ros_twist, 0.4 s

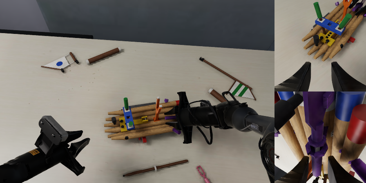R 333 -108 64, 25 61 -76, -89 -17 -43, 25. L 199 150 153, 66 -51 -55, -61 -79 0, 26. Camera -8 -31 734, 55 6 -83, 10 -99 0

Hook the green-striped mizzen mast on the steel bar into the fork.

right_twist: {linear: {x: -0.006, y: -0.015, z: 0.026}, angular: {x: 0.00, y: -0.03, z: 0.01}}
right_gripper: {position: 0.025}
left_twist: {linear: {x: 0.000, y: 0.000, z: 0.000}, angular: {x: 0.00, y: 0.00, z: 0.00}}
left_gripper: {position: 0.027}
